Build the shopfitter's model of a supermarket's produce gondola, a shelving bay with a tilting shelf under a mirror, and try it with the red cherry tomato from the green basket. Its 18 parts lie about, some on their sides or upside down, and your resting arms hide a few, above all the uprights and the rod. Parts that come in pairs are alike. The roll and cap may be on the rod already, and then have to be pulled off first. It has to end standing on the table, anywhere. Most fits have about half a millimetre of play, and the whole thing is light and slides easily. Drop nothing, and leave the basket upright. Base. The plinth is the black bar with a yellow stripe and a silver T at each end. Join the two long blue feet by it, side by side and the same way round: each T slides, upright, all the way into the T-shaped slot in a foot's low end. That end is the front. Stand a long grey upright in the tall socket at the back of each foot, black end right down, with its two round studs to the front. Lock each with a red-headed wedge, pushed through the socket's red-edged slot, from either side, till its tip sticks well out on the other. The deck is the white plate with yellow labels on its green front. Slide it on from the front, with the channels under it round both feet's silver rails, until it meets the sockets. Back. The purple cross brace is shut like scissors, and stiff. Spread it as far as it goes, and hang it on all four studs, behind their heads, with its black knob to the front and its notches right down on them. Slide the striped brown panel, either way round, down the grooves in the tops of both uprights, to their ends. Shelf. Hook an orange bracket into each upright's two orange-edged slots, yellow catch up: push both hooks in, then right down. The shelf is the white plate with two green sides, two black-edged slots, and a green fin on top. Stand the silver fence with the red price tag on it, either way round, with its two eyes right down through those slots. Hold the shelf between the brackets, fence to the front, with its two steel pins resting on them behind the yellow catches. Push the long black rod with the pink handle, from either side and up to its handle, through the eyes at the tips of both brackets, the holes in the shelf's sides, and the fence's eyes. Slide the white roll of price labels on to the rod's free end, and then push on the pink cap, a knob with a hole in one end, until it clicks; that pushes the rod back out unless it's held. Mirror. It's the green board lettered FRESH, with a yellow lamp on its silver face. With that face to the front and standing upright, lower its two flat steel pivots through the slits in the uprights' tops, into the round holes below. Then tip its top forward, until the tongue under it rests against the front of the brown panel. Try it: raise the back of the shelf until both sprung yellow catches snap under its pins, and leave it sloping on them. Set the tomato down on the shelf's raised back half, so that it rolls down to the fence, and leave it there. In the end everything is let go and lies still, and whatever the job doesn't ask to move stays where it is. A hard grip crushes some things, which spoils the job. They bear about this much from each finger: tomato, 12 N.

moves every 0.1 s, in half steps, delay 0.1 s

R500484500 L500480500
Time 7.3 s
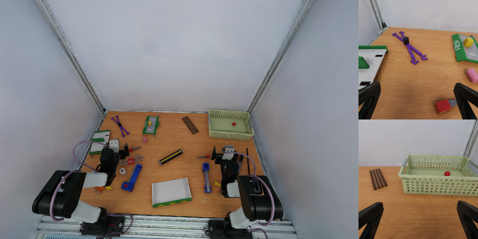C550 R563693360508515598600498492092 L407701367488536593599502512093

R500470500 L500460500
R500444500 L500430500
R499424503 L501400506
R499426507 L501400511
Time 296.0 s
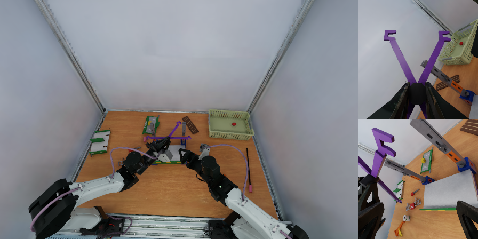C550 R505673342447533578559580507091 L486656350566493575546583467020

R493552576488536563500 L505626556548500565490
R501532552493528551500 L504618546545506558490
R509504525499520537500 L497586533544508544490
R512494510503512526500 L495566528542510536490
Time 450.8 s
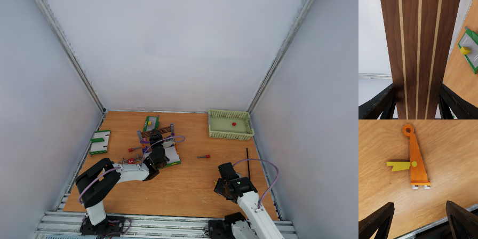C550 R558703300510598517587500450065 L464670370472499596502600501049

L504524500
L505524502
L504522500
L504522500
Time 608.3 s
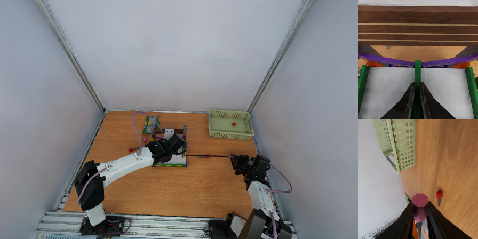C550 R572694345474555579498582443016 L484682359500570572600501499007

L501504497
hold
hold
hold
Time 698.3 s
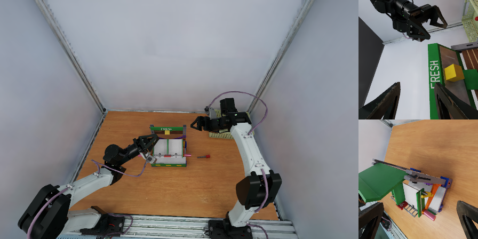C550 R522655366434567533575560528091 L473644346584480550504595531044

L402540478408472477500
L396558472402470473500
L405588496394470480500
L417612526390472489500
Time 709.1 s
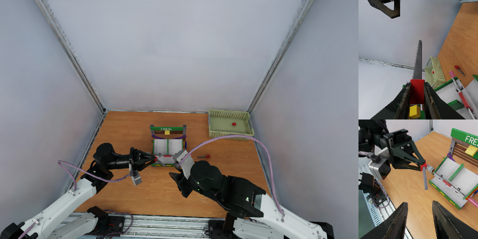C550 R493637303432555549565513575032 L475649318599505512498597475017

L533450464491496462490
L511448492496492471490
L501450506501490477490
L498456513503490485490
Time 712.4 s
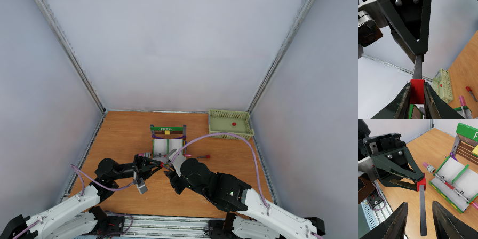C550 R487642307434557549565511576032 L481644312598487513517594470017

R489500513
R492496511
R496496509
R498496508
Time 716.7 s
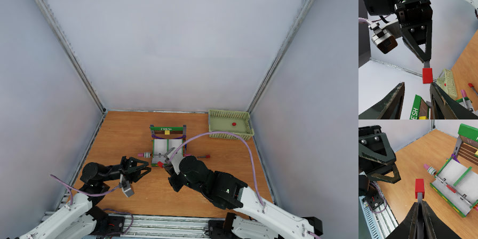C550 R485643309432556548564512576006 L470642309598484511518595475034

R501496502 L500518504490498503500
R500496500 L500508504
R500496500 L499504503
hold
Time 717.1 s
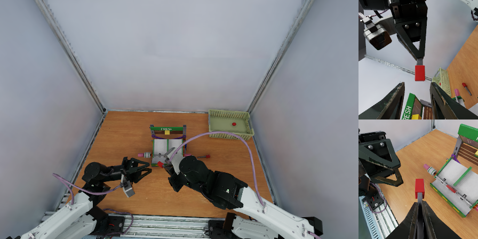C550 R485643309432556548564512576006 L470644309598487511516594471034

hold
L499496503
L499496503
L499496503
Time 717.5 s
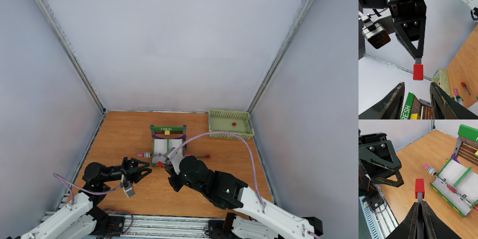C550 R485643309432556548564512576006 L470645309598487512516594470034

hold
hold
hold
R513510491504498491495 L488488499490500498500
R523524479509496479495 L478478501479498495500
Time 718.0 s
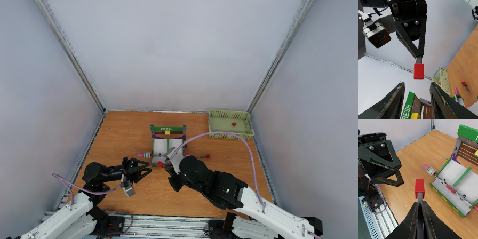C550 R485643309432556548564512576006 L470645310598487513517594470034

R553546458518492457495 L454460499454494491505
R577568441525486437495 L440442494435494485505
R601580443533482421495 L430432479418494478500
R616590454539482411495 L429430470404496474500
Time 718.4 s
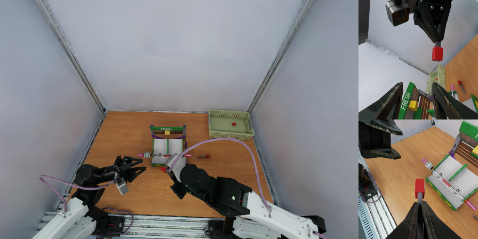C550 R492645301439561551559493580006 L461638310596483524527584453038

R575590492539490420495 L436442457395498470500
R529584521537496433495 L442456452389500466500
R471572556531506456495 L454470448388500465500
R430564572524508473495 L462478450387500463500
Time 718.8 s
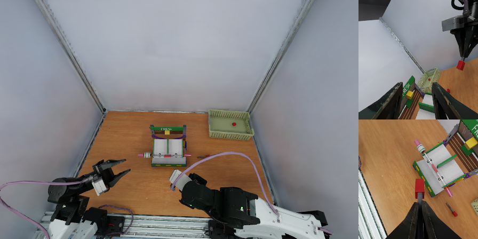C550 R498651300454566560549463579006 L450628304590480538542553426038

R422552567518508488495 L471488488384498469500
R435536557515508499495 L477494526382494475500
R466520534513506502495 L481506562381494482500
R488512520508504502495 L483518582380494487500
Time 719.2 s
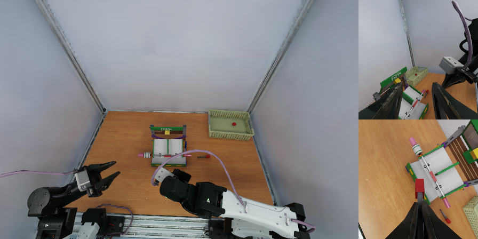C550 R487657308459565564549456575006 L446624303586487549551513415038

R499520512505502497495 L480532586381494489500
R504528507502502495495 L477536576385492489500
R507530505501502493495 L477536558391494488500
R506530503500502491495 L478534544395494486500
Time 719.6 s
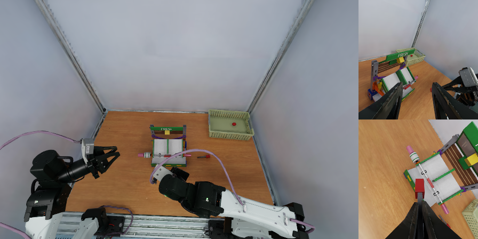C550 R485656309457561566551456574006 L441626319582513556557463427038

R508526502501502493495 L477530533397494485500
R505514502 L477530526397496482500
R503510501 L479526516399496481500
L481524508401496480500
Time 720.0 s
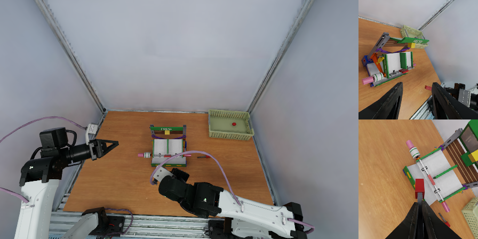C550 R487659310460563567550454573006 L436631329579536549557428460038

L511526492403498479500
L537530480405500480500
L575530462412500484500
L598528459414500487500
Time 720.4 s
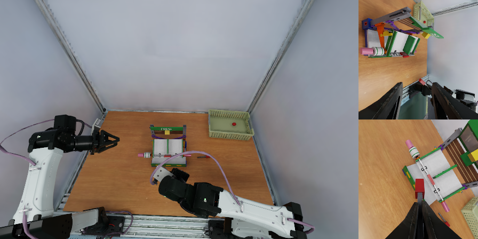C550 R487659310460562567550454573006 L436638333581550530552415502038

L605532459415494493500
L604540465415488498500
L605548467416482504500
L604550465416478509500
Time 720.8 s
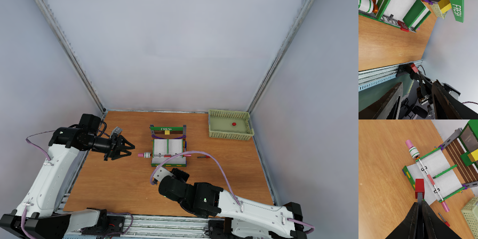C550 R487659310460562567550454573006 L454645324581558504552424540038

L605546462424476511500
L601544460430476513500
L587540472447478510500
L575536483463482506500
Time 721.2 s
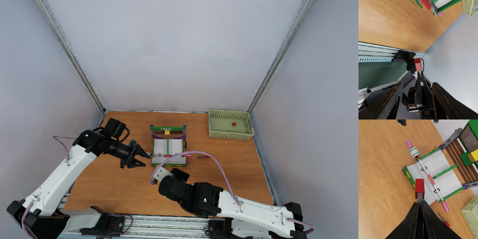C550 R487659310460562567550454573006 L467652316577563489554445563038

L553526497479486500500
L540518503489490497500
L526504506497494495500
L520496503499498494500
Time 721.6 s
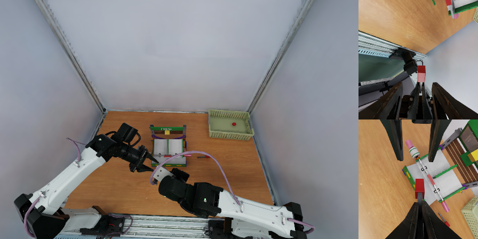C550 R487659310460562567550454573006 L474658315575565487551456574038

L515492499501502493500
L512494496501504493500
L511494494502504495500
L511494494502506495500
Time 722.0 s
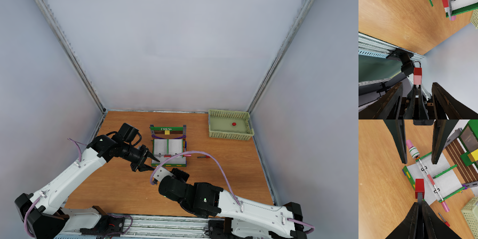C550 R487659310460562567550454573006 L475658316575565489549456575038

L510492493500504496500
L506492494500504496500
L504494495
L503494496
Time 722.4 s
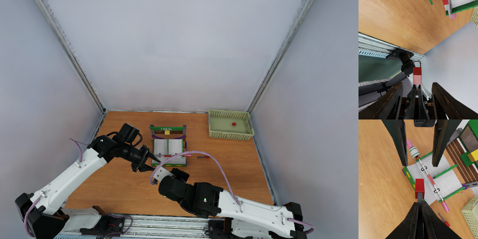C550 R487659310460562567550454573006 L476658315576565488550455574038

L503494496
L504496498
hold
hold
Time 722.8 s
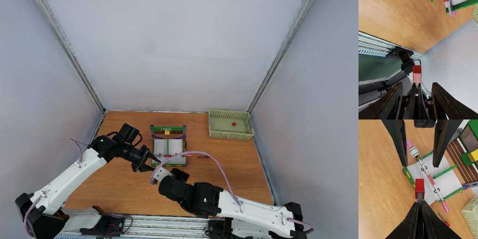C550 R487659310460562567550454573006 L476657315576563487550455574038

hold
hold
L512510498
L523518497
L528524497
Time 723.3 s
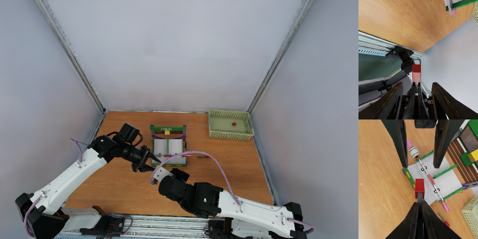C550 R487659310460562567550454573006 L477657314577563487550454573038

L518524499
L514522506500494504500
L512522510500492504500
L513526507501492506500
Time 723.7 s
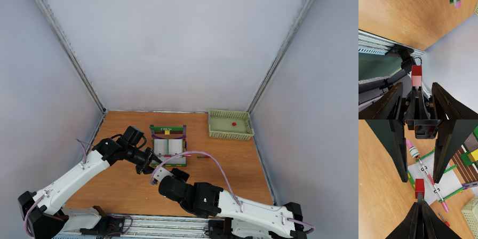C550 R487659310460562567550454573006 L481659313577561485551454573038

L511528508501492506500
L511528508501494506500
L510526510503494505500
L508524511503494505500
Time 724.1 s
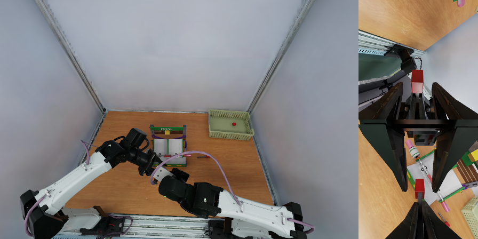C550 R487659310460562567550454573006 L483660312577562485550454573038

L504522512501492506500
L499518512501492506500
L497516511501494506500
L496516509501494506500
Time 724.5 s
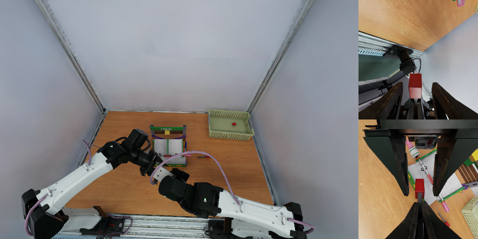C550 R487659310460562567550454573006 L485661312578561486550454573038

L496518509501494506500
L495516507501496506500
L497510506
L497504504
